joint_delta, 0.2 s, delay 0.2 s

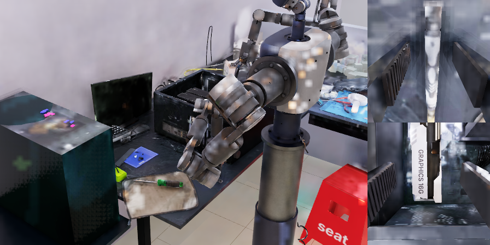R joints -22 24 25 -94 101 85 -61, 442 -417 263, 3 38 -93, 100 -5 1, 61. L joints 53 97 -22 -82 148 -102 -61, 282 53 18, 0 0 -100, 19 98 0, 43. Camera -625 1514 1222, 52 -71 -48, -81 -59 0

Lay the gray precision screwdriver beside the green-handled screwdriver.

R495497499501502496496501 L500500500500500500500457
